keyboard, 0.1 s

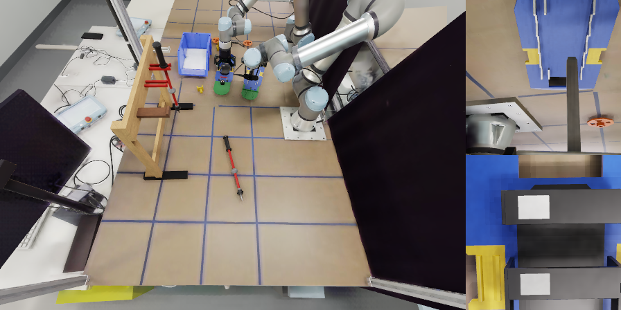R -28 878 1155, 0 100 0, 99 0 -13, 86. L 151 700 983, 17 63 76, -97 0 23, 72. Camera 914, 3 88 47, 100 -3 0

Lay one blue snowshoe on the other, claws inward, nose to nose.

R> x39 L> x40
